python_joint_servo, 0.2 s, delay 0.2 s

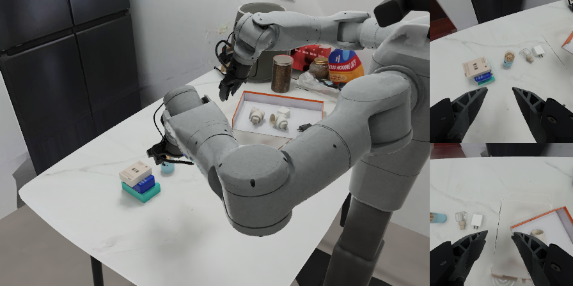R joints -16 -57 14 -89 146 36 -79, 525 -101 161, 34 2 -94, -1 -100 -3, 52. L joints 16 -14 -6 -109 -94 51 14, 465 262 148, 45 -22 -86, -43 -90 1, 49. Camera -123 860 817, 48 -65 -59, -80 -59 0
right.servo_j([-0.271, -0.987, 0.251, -1.548, 2.547, 0.632, -1.387])
right.gripper.move(0.052)
left.servo_j([0.283, -0.249, -0.112, -1.908, -1.648, 0.886, 0.247])
left.gripper.move(0.049)

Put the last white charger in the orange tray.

right.servo_j([-0.269, -1.352, 0.142, -1.170, 2.535, 0.477, -1.373])
right.gripper.move(0.053)
left.gripper.move(0.050)
